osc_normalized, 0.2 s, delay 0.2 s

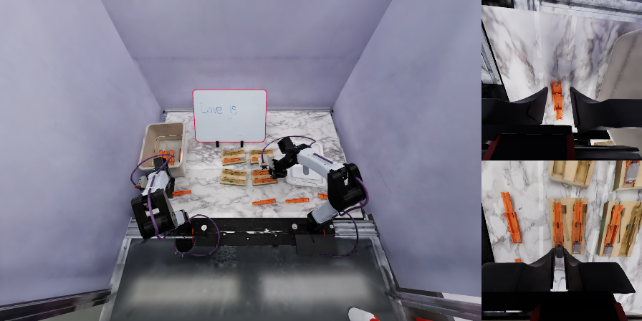R 248 -131 63, -5 54 -84, 100 10 0, 19. L 178 410 23, 1 41 -91, 100 7 4, 51. Camera -169 40 957, 49 0 -87, -1 -100 0

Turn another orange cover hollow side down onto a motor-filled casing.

[0.000, 0.000, 0.000, 0.000, 0.000, 0.000, 1.00, 0.000, 0.000, 0.000, 0.000, 0.000, 0.000, -0.20]
